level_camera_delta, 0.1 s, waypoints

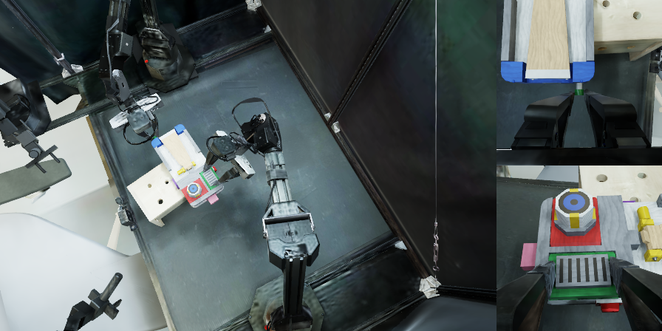R -102 863 241, -70 50 -51, -58 2 82, 43. L -283 890 375, 27 88 -40, -83 0 -56, 11. Camera 1037, 0 95 30, 100 0 0

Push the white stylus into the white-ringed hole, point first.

R500500500500499500457 L499500497500500500489
